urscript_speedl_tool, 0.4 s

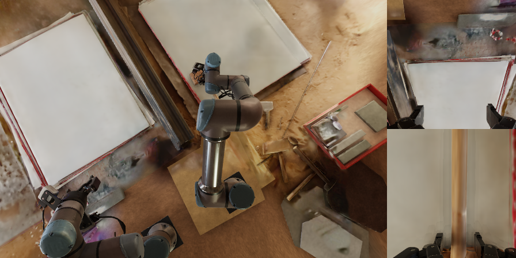R 80 1410 563, -7 100 4, -86 -4 -51, 46. L -407 890 -40, -25 88 41, -86 -1 -52, 87. Camera 1408, 0 98 18, 100 0 0

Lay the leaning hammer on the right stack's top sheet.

speedl(in_tool([0.022, -0.057, -0.162, 0.01, -0.01, 0.18]), a=5) # right
rq_move(119) # right
speedl(in_tool([0.000, 0.000, 0.000, 0.00, 0.00, 0.00]), a=5) # left
rq_move(1) # left
